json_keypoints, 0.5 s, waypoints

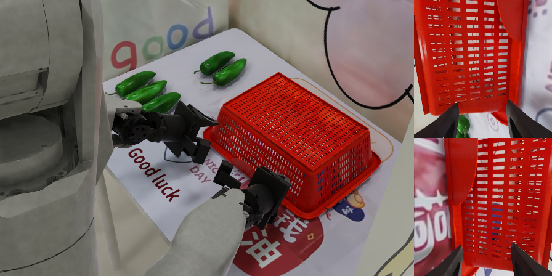R 486 -81 55, 84 18 -51, 51 0 86, 47. L 490 134 57, 85 -18 -50, -51 0 -86, 47. Base. Head 0 61. Camera -76 -506 870, 47 54 -70, 75 -66 0
{"right": {"points": [385.1, -102.1, 115.4, 469.3, -80.7, 26.2, 503.5, -80.5, 83.4]}, "left": {"points": [388.1, 155.9, 116.8, 472.5, 134.0, 27.8, 506.7, 134.1, 85.5]}, "base": [0.0, 0.0, 0.000], "head": [0.000, 1.073]}

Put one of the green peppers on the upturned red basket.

{"right": {"points": [345.3, -134.2, 172.5, 427.8, -112.8, 80.6, 465.3, -112.6, 143.2]}, "left": {"points": [358.2, 186.7, 175.1, 441.1, 164.8, 83.5, 478.3, 164.9, 146.4]}, "base": [-0.3, 0.0, -0.001], "head": [0.000, 1.072]}
